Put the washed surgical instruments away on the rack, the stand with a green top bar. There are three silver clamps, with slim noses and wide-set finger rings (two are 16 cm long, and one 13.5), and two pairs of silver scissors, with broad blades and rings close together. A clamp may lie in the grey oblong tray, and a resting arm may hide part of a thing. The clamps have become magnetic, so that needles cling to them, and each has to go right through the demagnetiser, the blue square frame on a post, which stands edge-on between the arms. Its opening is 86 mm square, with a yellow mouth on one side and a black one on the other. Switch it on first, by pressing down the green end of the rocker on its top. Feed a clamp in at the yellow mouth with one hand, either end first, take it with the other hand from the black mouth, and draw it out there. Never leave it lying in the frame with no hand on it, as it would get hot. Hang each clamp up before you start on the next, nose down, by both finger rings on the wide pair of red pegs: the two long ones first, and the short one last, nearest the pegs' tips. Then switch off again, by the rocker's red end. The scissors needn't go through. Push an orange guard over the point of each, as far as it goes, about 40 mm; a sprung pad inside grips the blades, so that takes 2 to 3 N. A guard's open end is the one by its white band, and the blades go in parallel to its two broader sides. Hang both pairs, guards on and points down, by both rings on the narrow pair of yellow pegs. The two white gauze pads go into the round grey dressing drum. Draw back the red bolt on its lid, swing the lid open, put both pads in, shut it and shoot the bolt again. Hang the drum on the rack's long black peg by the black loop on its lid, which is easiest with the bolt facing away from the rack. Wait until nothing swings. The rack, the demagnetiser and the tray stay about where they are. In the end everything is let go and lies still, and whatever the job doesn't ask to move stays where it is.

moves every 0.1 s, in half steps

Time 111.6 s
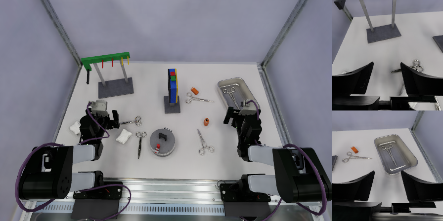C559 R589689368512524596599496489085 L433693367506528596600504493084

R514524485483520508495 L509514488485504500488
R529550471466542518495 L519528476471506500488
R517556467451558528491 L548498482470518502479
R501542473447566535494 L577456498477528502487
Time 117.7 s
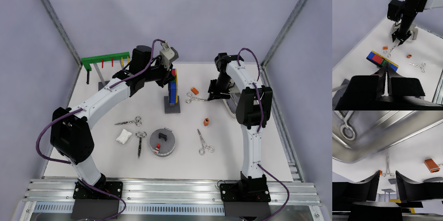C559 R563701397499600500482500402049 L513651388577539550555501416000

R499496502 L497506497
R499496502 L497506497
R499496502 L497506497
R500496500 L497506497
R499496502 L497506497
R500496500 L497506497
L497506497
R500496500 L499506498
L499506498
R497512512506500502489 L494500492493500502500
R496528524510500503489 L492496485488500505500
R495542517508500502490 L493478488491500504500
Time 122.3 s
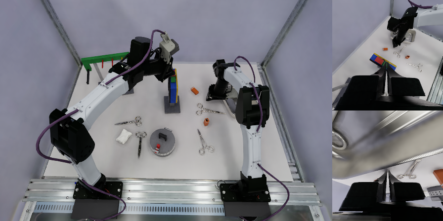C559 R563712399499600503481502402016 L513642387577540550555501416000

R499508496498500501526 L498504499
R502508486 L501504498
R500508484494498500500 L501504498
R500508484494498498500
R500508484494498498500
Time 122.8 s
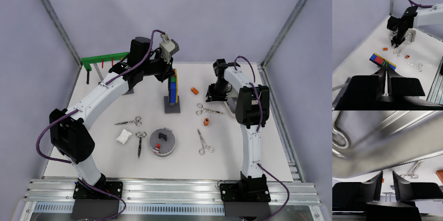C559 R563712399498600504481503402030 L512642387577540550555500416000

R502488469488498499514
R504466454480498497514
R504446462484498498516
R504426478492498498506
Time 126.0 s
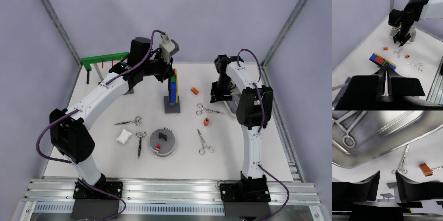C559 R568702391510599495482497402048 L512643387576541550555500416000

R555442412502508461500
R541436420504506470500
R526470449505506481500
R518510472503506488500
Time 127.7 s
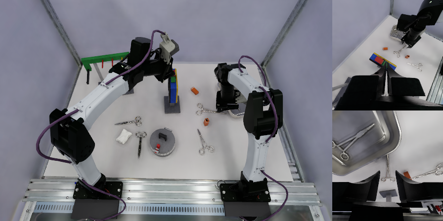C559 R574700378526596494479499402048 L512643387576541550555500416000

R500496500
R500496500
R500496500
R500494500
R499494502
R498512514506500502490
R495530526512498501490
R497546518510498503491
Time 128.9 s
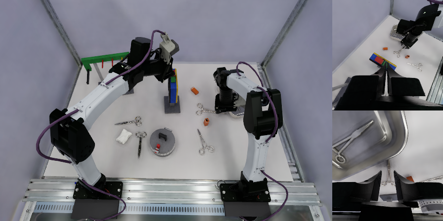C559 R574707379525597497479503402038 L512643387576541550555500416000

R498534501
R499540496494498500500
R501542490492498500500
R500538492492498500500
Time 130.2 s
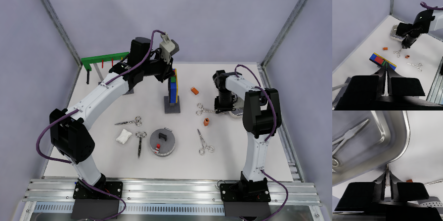C559 R574711378525597496480501402009 L512643387576541550555500416000

R499514504498500499493
R499512504498500499493
R497504503498490499492
R493496502498480499493
R488496505500472500492
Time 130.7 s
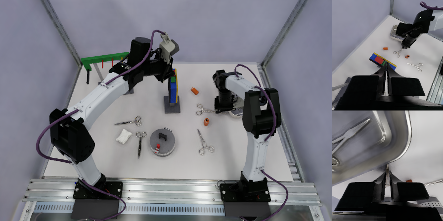C559 R574711378525597496482500402009 L512643387576541550555500416000

R483496508500468500492
R479496509502470501492
R477496508502474501492
R478500504502480501492
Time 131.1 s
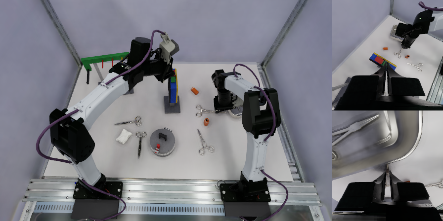C559 R573711378527596498494500400009 L512643387576541550555500416000

R481504501501486502492
R481504501501490504492
R482504497499492504492
R482504497499492504492
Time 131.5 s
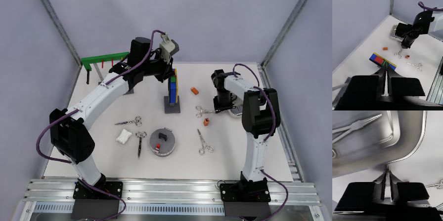C559 R573711379528596499497500400009 L512643387576541550555500416000

R480504497499494504492
R482504497499494504492
R482504497499496504492
R482504497499496504516
R482504497499496504516
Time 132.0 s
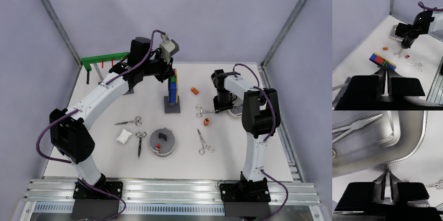C559 R573711379528596500497501400016 L512643387576541550555500416000

R482504497499496504515
R480504488495496505500
R481504486495496505500
R481504486495496505500
R481506486495496505500
R482482468486494506500
R483460450479494507500
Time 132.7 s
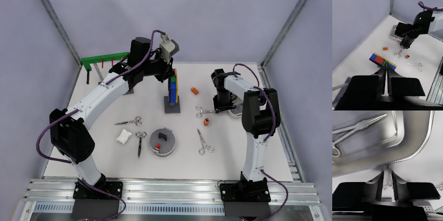C559 R573711380528596501498502400024 L512643387576541550555500416000

R488418468488494522525
R493376494499494533525
R498390522512496532518
R504412530518500526500
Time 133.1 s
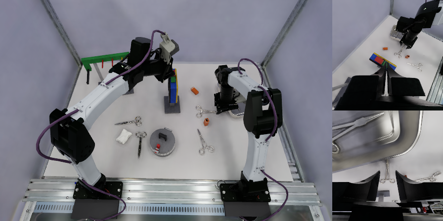C559 R573704379519598497499497400048 L512643387576541550555500416000

R501448504512498518500
R492472492505496512500
R488472491506496510500
R490464497506498508500
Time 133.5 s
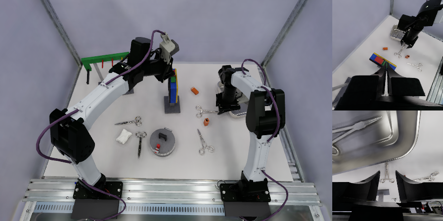C559 R574705378516599496499496400048 L512643387576541550555500416000

R491458504510498509500
R490456506511498507500
R490456506511498507500
R493456504511498507500
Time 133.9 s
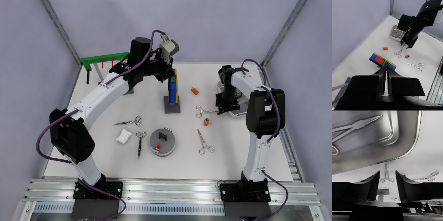C559 R574705378515599497500497400048 L512643387576541550555500416000

R493458504509500507500
R495466503507500504500
R498480499
R501496496
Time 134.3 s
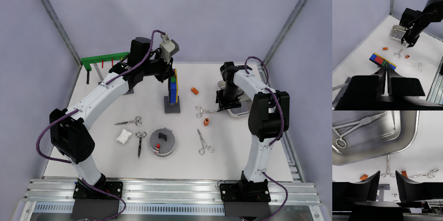C559 R573699379513599502500502400048 L512643387576541550555500416000

R502504494
R503506497
R502504499
R502504501
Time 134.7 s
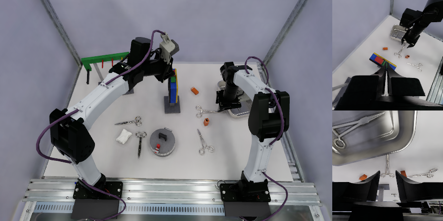C559 R573699378513599501500501400048 L512643387576541550555500416000

R502504501
R501504502
R501504504
R501504502
R501504502
R501504502
R501504502
R507484504500502485500
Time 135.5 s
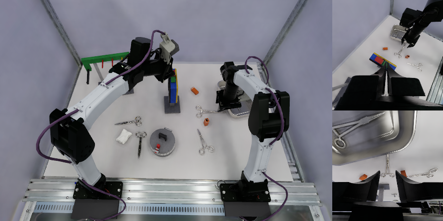C559 R573699379513599501500501400048 L512643387576541550555500416000

R513464506500506471500
R508478508500506471500
R500500506501504475500
R495530488495502482500
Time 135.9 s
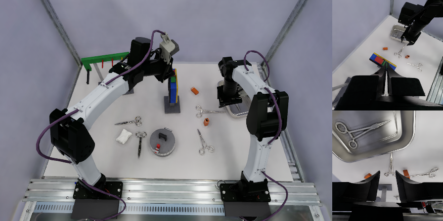C559 R574694382521598504499504400048 L512643387576541550555500416000

R500544479491502487500
R501536482492502490500
R502528486494502492500
R500520494498502493500
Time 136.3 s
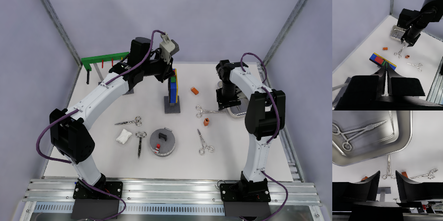C559 R574697380524597500498500400048 L512643387576541550555500416000

R499516496500500494500
R499516496
R499514496
R497512495
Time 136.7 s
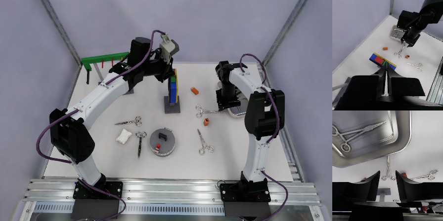C559 R574699379525597499498500400048 L512643387576541550555500416000

R496508499
R498504501
hold
hold
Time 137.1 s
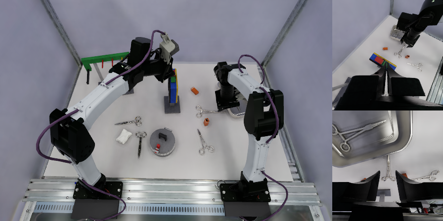C559 R573699379526596500498501400048 L512643387576541550555500416000

hold
hold
R499518510504500501490
R498536522510500503490
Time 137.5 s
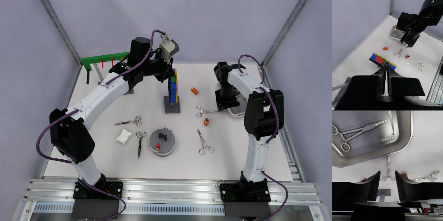C559 R573699380527596501498501400046 L512643387576541550555500416000

R498552516506500502491
R500556506502500501500
R501544504
R501532502500500500500
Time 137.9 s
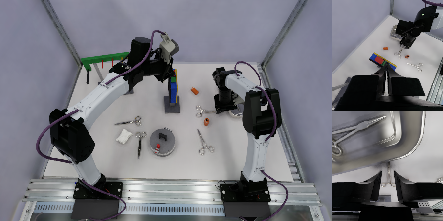C559 R574708379527596500498501400038 L512643387576541550555500416000

R500520506
R500518506
R502520501
R502522494498500499500
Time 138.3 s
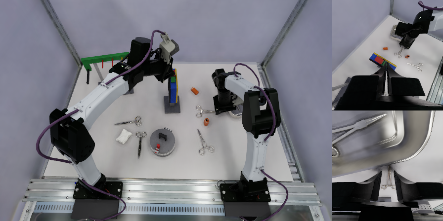C559 R573711380526596501498501400038 L512643387576541550555500416000

R502518494
R502516492
R502516492
R502516492
R502516492
R502516492
R502516492496500499463
R502518492496500499463
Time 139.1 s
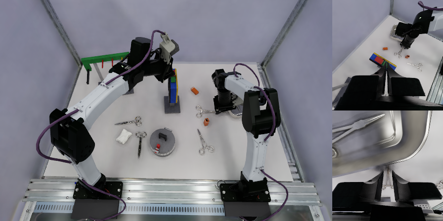C559 R574711379527596499499499400017 L512643387576541550555500416000

R502516499498500499475
R501516504502500501493
R501516504502500501493
R501516504502500501492
R493506504
R486498505502502501492
R482502505
R478506504
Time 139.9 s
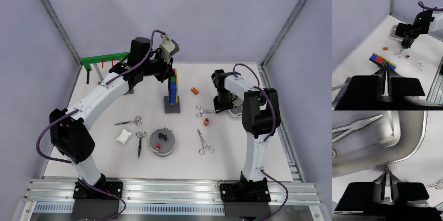C559 R574711378528596499498499400009 L512643387576541550555500416000

R478506504
R478506504
R478508504
R481508503
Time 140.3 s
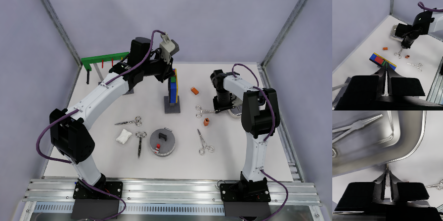C559 R573711378529596499498500400009 L512643387576541550555500416000

R480506505498500506492
R481508503498500506492
R481508503498500506516
R481506503500500506516
R481508503500498506515
